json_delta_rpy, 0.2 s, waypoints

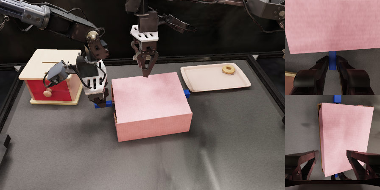R 210 11 135, -23 -2 -97, -97 -10 23, 59. L 164 134 58, 0 0 -100, -100 -9 0, 14. Camera -314 55 530, 73 -6 -69, -8 -100 0

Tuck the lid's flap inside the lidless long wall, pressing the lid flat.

{"right": {"position": {"x": 0.1, "y": -0.8, "z": -24.3}, "rotation": {"roll": 0.0, "pitch": -0.1, "yaw": 0.2}, "grip": 0.96}, "left": {"position": {"x": -0.1, "y": 0.1, "z": 0.0}, "grip": 0.00}}
